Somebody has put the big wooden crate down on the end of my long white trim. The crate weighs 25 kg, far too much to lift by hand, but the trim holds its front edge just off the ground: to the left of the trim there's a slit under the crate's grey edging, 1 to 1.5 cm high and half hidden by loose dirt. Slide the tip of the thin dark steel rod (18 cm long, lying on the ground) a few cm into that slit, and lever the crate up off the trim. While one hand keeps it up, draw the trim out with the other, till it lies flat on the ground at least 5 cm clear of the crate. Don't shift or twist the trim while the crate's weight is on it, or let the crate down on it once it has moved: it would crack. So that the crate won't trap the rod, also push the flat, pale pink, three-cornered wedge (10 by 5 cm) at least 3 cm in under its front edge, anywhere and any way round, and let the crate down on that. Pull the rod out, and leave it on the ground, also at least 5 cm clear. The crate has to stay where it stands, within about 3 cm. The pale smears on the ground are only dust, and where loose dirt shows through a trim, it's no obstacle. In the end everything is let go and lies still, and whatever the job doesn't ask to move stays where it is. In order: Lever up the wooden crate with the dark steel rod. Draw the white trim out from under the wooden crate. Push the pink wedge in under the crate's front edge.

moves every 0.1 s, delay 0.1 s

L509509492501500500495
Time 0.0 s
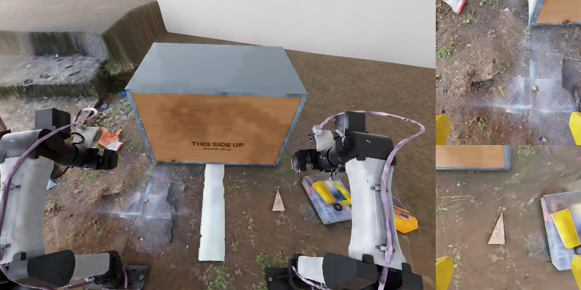C547 R579628345499588548600501501094 L402626348499587549600502498094

L518518485502499500495
L525524478503499500500
L527519478506498500493
L524517481508496500493
L522519484507495500500
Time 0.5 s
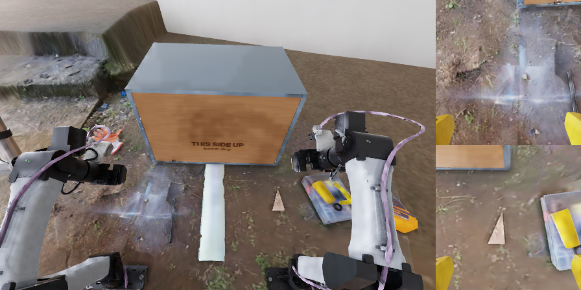C547 R579628345499588548600501501094 L410636339501588548600501495086

L522521484506494500494
L521521485506493500494
L521521484507493499500
L520520484507492499493
L520521483507491499493
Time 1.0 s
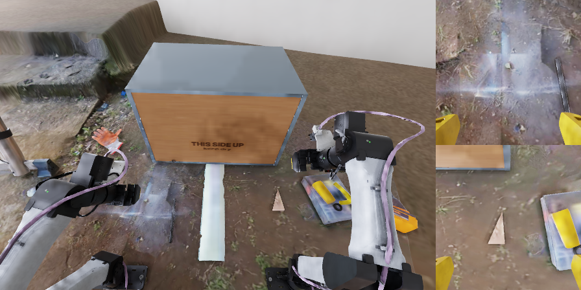C547 R579628345499588548600501501094 L423648328502586552600502493076

L519521484507490499500
L518522484507489499494
L517521484507488499494
L517522484507487499500
L516522484507487498493
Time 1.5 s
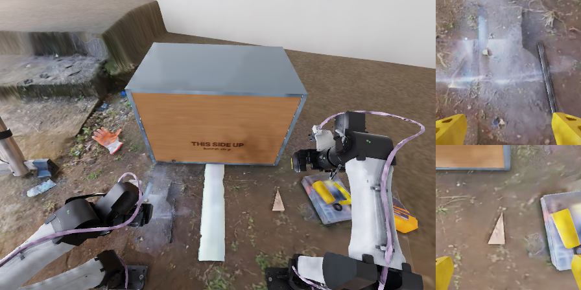C547 R579628345499588548600501501094 L434657319504584555600502491067

L514524484507486499493
L513525483506486499500
L514525483507487500494
L515524483507488499494
L515523483507489499500
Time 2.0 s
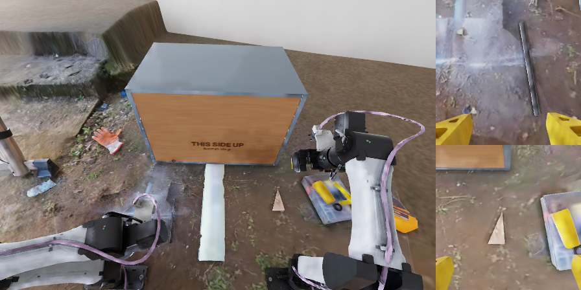C547 R579628345499588548600501501094 L444668310502582557600502494057

L508514491507489498500
L510516493507490497493
L512519493507492497493
L514522491507494499500
L512524497506495499500
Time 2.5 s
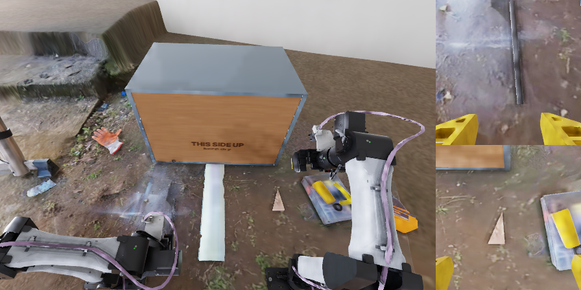C547 R579628345499588548600501501094 L451678303498580560600502501049

L508521504506495498500
L505517507505497498500
L502513510505498499500
L499510513504499500500
L496508514504499501500
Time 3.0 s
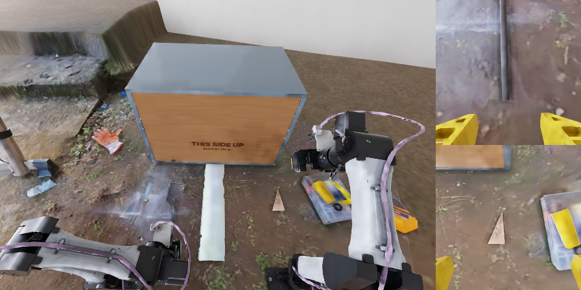C547 R579628345499588548600501501094 L456687302499579561600498505049

L495506513504500502500
L495505511504501503500
L494505511504501504500
L493505511504501504500
L492505511504501505500
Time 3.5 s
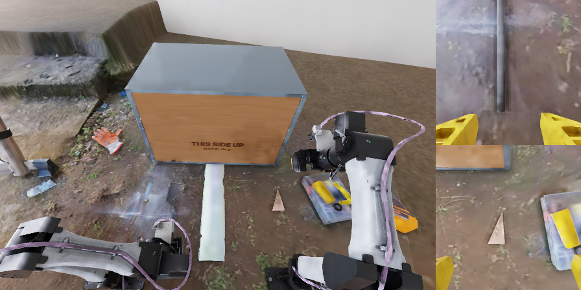C547 R579628345499588548600501501094 L456690305500579561600496505049

L493503509504501505500
L493500507504501505500
L493499505504501505500
L491499505503500505500
L491499505503500505500
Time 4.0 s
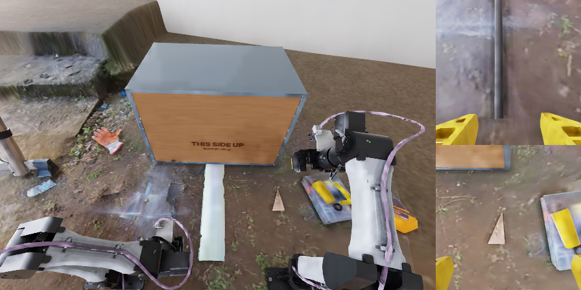C547 R579628345499588548600501501094 L457691306500579562600496505049

L491499505503500505500
L491499505503500505500
L490499505503500505500
L490499504503500505500
L490499504503500505500
L490499504503500505500
L490499504503500505500
L491499504503500505500
L490506509503500505500
L490511512503500505500
L491514513503500504500
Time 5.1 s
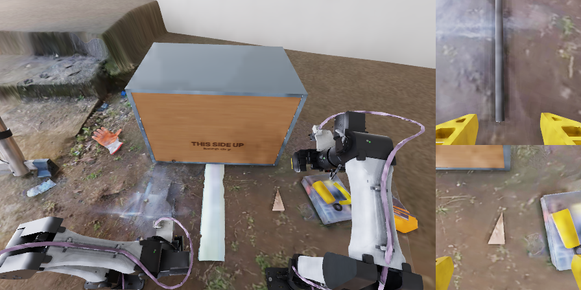C547 R579628345499588548600501501094 L455693307499578562600498505049

L495513510503501503500
L499510508502501502500
L500509508
L499507507
L497507505
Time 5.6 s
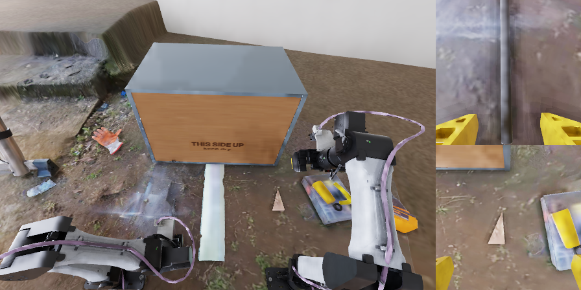C547 R579628345499588548600501501094 L455698310498578562600499505049

L497508503
L497509503
L496506503
L496503503
L495503501
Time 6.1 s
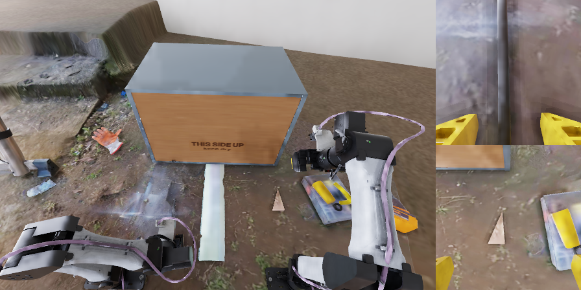C547 R579628345499588548600501501094 L455699310498577563600499504049

L495503501
L495503500
L495504500
L495504500
L495503500
L495503500
L494504500
L494504500
L494504500
L494504500
L494503500
L495503499500499502460
L495503499499499502460
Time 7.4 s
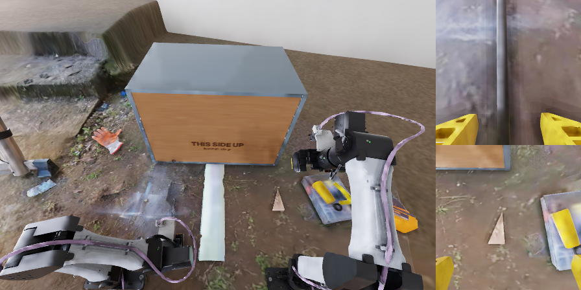C547 R579628345499588548600501501094 L454699311497576565600500504031

L497503498499500501470
L498503498498500501491
L498503497498500501492
L498503497498500501492
L498503498498500501492
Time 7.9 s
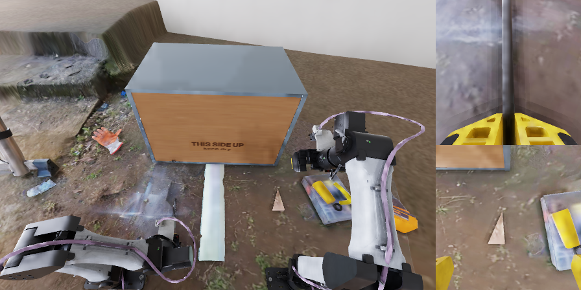C547 R579628345499588548600501501094 L455699311498576565600499504009

L498484503
L498465508
L499461521498501501492
L504462533498503500492
L503474534498505502492
L506483536497508503492
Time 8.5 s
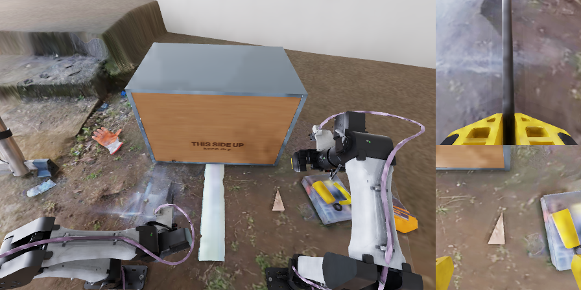C547 R579628345499588548600501501094 L453691319495577563600499509009

L513485539498511500492
L517485546499511498492
L519487534500510497492
L521488536500510497492
L521488539501510496492
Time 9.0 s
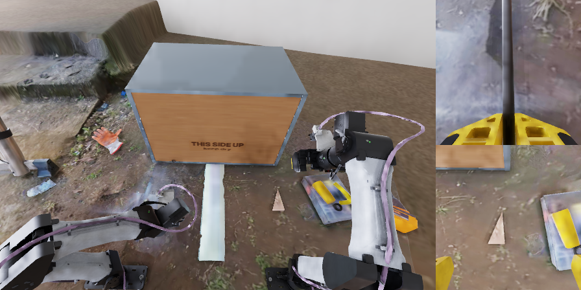C547 R579628345499588548600501501094 L451690332494581559600505504009

L520488545501508495492
L519490543503507494492
L521492537503507494492
L519493532504506494492
L518491527505505494492
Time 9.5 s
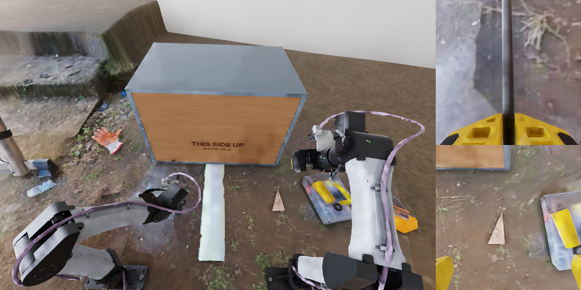C547 R579628345499588548600501501094 L453692343496583555600506499009

L517490524506504494492
L517490522506503494492
L516491522506502495492
L515491521505501495492
L514492520505501495492
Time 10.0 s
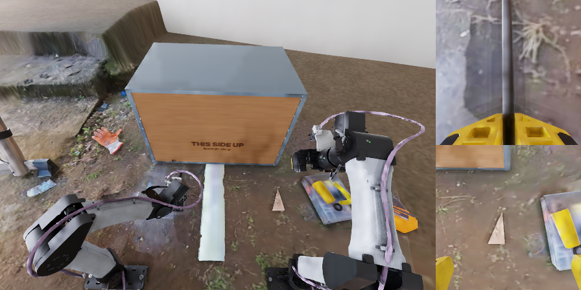C547 R579628345499588548600501501094 L454695348498583555600505496009

L513493519505501495492
L512494518504501495492
L512493515504501495492
L511492512503502495492
L511491510503502496492
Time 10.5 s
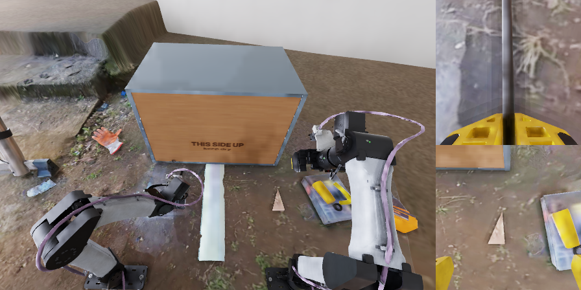C547 R579628345499588548600501501094 L455696351498582557600504497009

L511491509503502496492
L511491509503501496492
L511491509503501496492
L511491509503501496492
L511491509503501496492
L511491509503501496492
L510491508503501496492
L508492507503501497492
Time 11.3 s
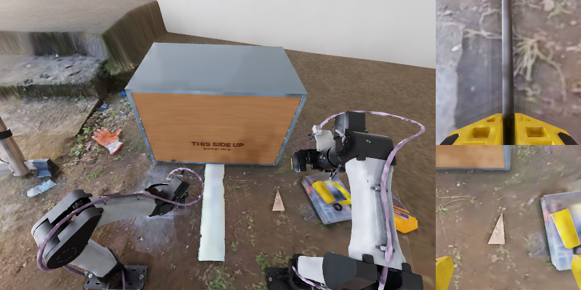C547 R579628345499588548600501501094 L456695352500582557600503496009

L505493505502501498492
L504495504
L503495503
L502495503
L502496503
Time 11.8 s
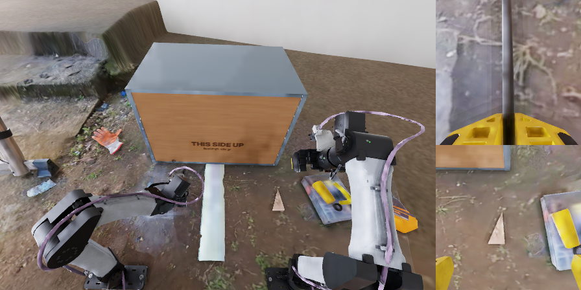C547 R579628345499588548600501501094 L457694352502582557600501495009

L502496503
L502496503
L502496503
L502496503
L502496503
L501497502
L501497501
L500498501
L500498501
L500498501
L500498501
L500498501
L500498501
L500498501
L500498501
L500498501
hold
L500502504
L500506508
L500510511
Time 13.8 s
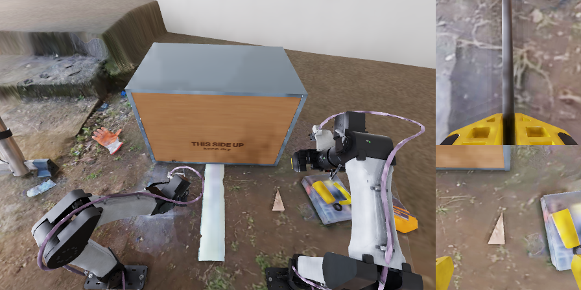C547 R579628345499588548600501501094 L458694354502581559600500495009

L500515512
L501513513
L501509514
L502505516
L502505516
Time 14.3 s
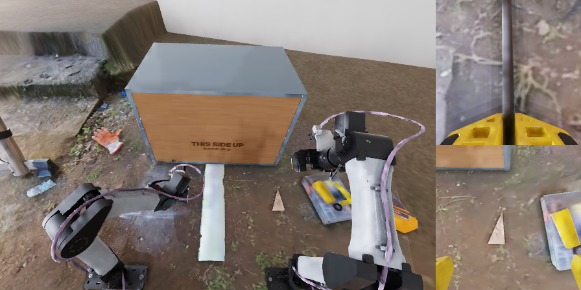C547 R579628345499588548600501501094 L458696359501581559600501496009

L502506515
L502506514
L501506513
L501506511
L501506509
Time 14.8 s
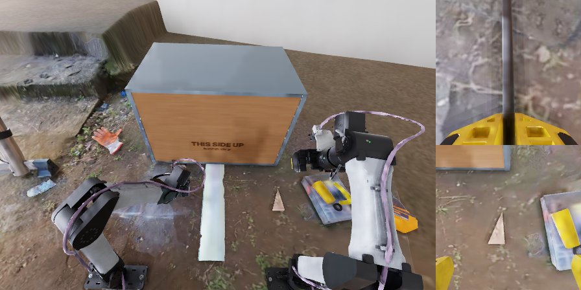C547 R579628345499588548600501501094 L458696366502580559600501496009

L501506505
L501506505
L501506506
L501506508
L500506507
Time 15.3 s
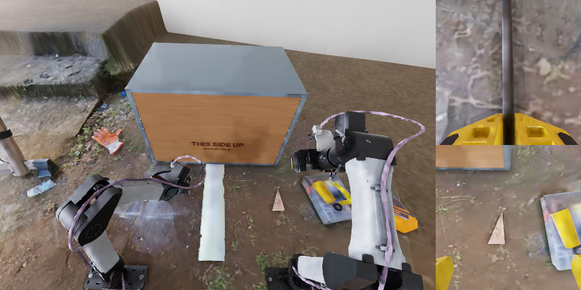C547 R579628345499588548600501501094 L458696369502581559600501496009

L500506504
L501506501
L501506500
L501506500
L501506499
L501506499
L501506499
L501506499
L501506499
L501505499
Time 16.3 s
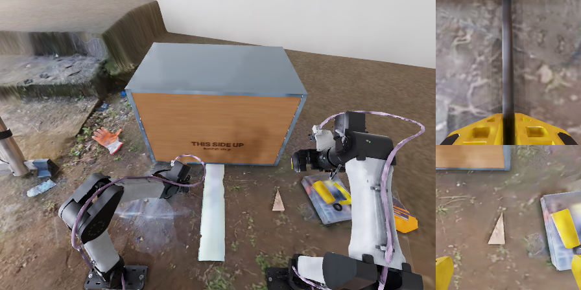C547 R579628345499588548600501501094 L458697370502581559600501496009

L501504499
L500504498
L500504498
L499504498
L499504498
L499503498
L499503498
L499504498
L499503498
R488507490501495496495 L501497500
R476513480501489493495 L502491503498500499492
R467519470502485490492 L502485504
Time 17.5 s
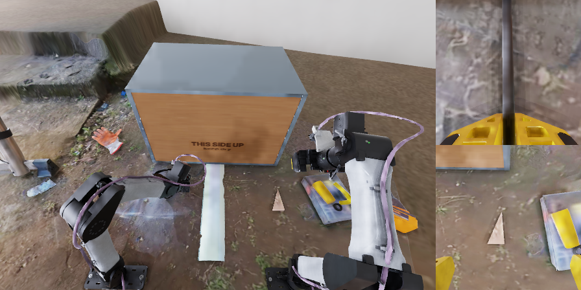C547 R577629344499588547600499503091 L459697371503581559600500495009

R465516467504484488495 L503481506499500497492
R469516469505485487492 L504476508501500497492
R470518471504486487495 L505472510502499496492
R472520473504488487492 L506466513503499495492
R473520473504489487495 L507462515504499495492
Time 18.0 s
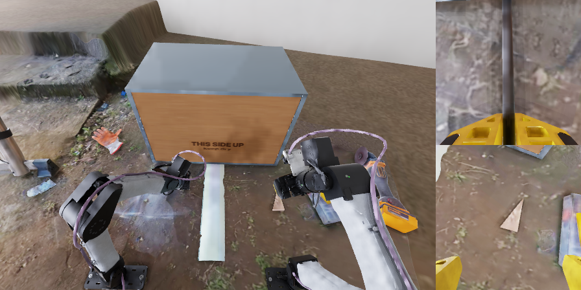C547 R560637331497587549594486530080 L459694371503584554600500495009

R474520473504490487492 L508457516506499494492
R476519474505491487494 L509452518507499493492
R477520473505492487492 L509447520508499492492
R479521472505493487495 L510441522509499492492
R480521472505494487492 L510441522511499492492
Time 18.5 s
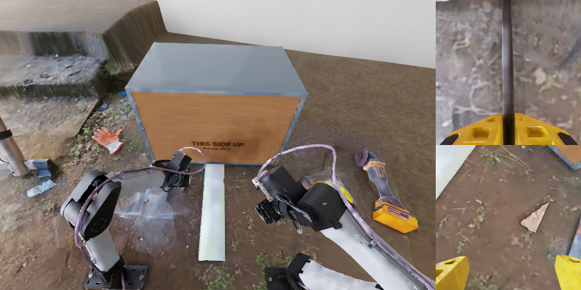C547 R542645319497586551580472553068 L459693371503588548600500495009

R480521473505494486494 L510441522512499492492
R480521474506494486492 L510441522514499492492
R479522475506493486495 L510440523514498492492
R480522476506492486492 L510440523514498492492
R479520476507491487494 L509439523514498492492
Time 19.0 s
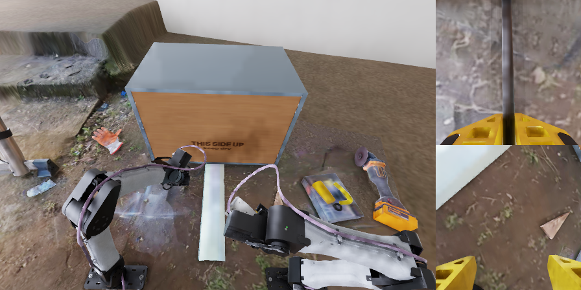C547 R526654305499585552560458569055 L459692371503590544600500495009

R478519476507490487492 L509438523514498492492
R477519475507489487495 L509438523515498492492
R475518476507488488492 L509437524515498492492
R471516476507487490495 L509436524516498492492
R467513476506486491492 L509435524516498492492
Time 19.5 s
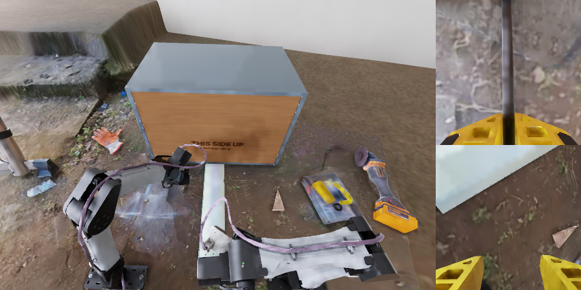C547 R514664293504583555537447577042 L459691371503590543600500495009

R465513475506485491494 L509434524517498492492
R466514476506484491492 L509433525517498491492
R468516477506483489495 L509432525518498491492
R473517482506483489493 L509431525518498491492
R477518487506484490495 L509430526518498491492
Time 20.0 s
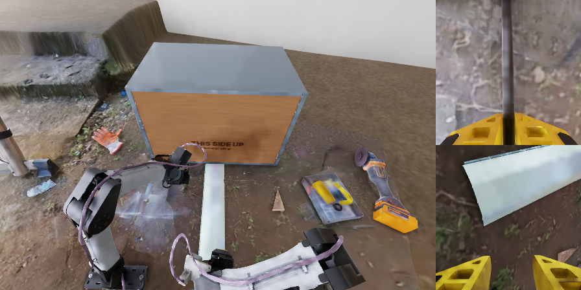C547 R500672283503582558517443580032 L459691371503591542600500495009

R484520494505488493500 L509429526518498491492
R487522498504492495500 L509427526519498491492
R492525504504495497500 L509426526519498491492
R497529508504497497500 L509426527519498491492
R502532513505498497500 L509424527519498491492
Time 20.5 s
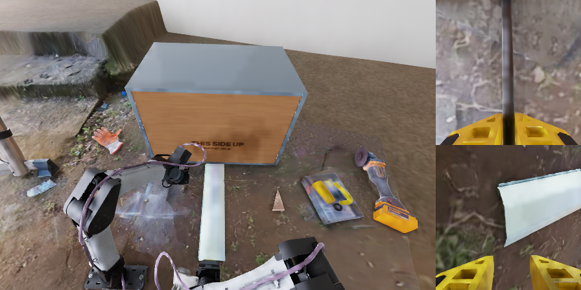C547 R493682279501581558506442581029 L459691371503591542600499495009

R503533515505498497500 L509423527520498491492
R503523513505498498500 L509422528520498491492
R503512510504498498500 L509421528521498491492
R502503507504498498500 L509420528521498491492
R504501507504499497500 L509419528521497491492
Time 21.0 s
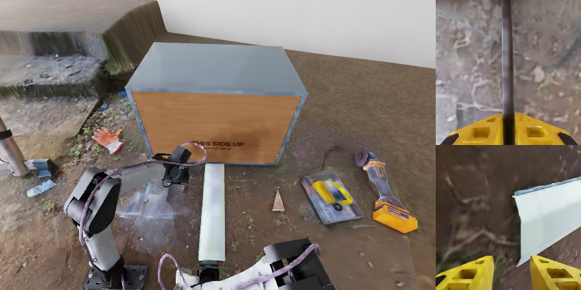C547 R492691281500581558505442581029 L459691371503591541600499494009

R507500508505499496500 L509418529521497491492
R508500508505499496500 L509417529522497491492
R508500508505499496500 L509416529522497490492
R508500508505499495500 L508415530522497490492
R509500508505499495500 L508414530523497490492
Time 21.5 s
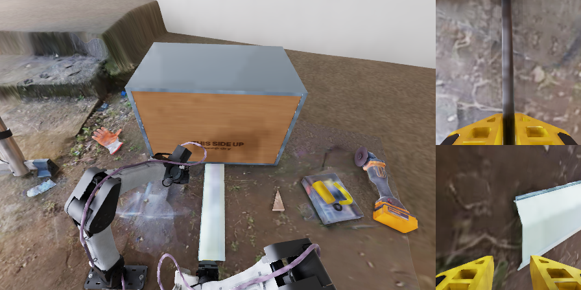C547 R492691281499581558505442581029 L459691372503592540600500494009

R509500508505499495500 L508413530523497490492
R509500508505499495500 L507436523518498493492
R509500508505499495500 L505458516513498496492
R509500508505499495500 L502478508508498499492
R509500507504500495500 L499498499503499502492
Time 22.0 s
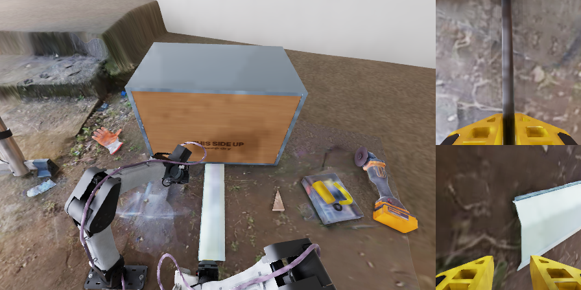C547 R492691281499581559505441581029 L459691372503592540600499494009

R509501506503500496500 L499497500503499501492
R507500504502500497500 L499494501504499501492
R505500502502500497500 L499492501503499500492
R503499502 L499490501504499500492
R503499501 L499489502504499500492
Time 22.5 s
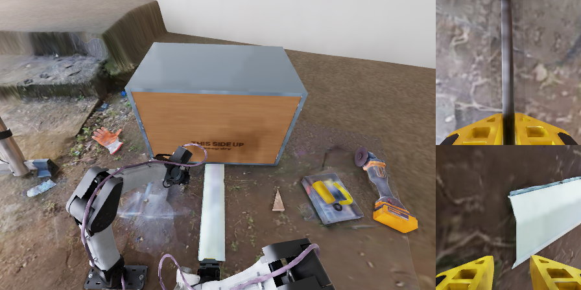C547 R493692283501579561503439579029 L459692371502592539600501494009

R503499501 L499489502504499500492
R502498501 L499488502504499500492
R502498501 L500488502504499500492
R502498501 L500488502504498500492
R502498500 L499488502504498500492
R502499500 L499488502504499500492
L499488502504499500492
L499488502504499500492
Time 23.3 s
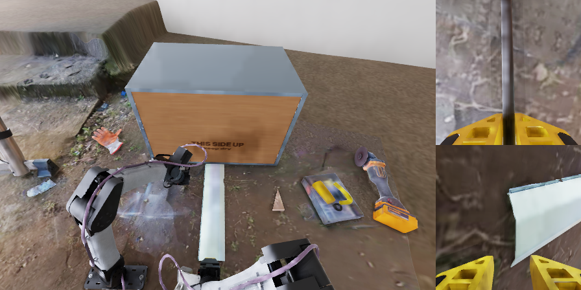C547 R494691283502579561502439579029 L459693371502592539600501494009

L500488502504499500492
L503480508506499498492
L507472513509500495492
L510458519514500493492
L513444524518500491492
L515429528522500489492
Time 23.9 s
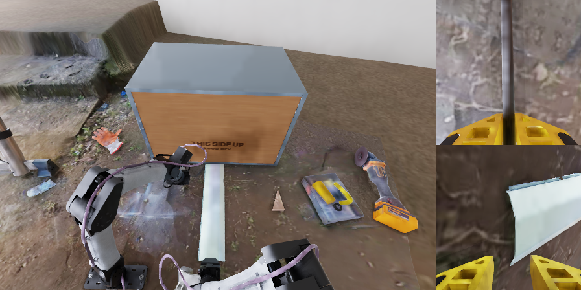C547 R494692283503579561501438579029 L459693371502592539600501494009

R499499500 L517414532527500487492
R498499500 L517414532527500487492
R498499500 L517414532527500487492
R498499499 L517414532527500487492
R498499499 L517414532527500487492
R498499499 L516414532527499487492
L516414532527499487492
L515414532527499487492
L515414532527499487492
L515413532526499488492
L515413532526499488492
L514413532526499488492
